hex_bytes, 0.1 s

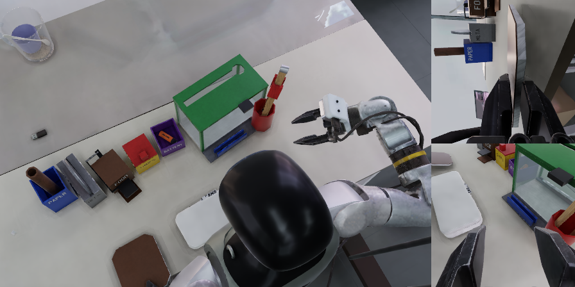R 178 817 367, -88 48 -4, -5 0 100, 41. L -135 930 59, -52 27 81, 20 96 -19, 6. Camera 968, 0 92 38, 100 0 0

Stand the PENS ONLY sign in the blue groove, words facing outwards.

8008008008008008007C684F7C886679F86C74BFFF
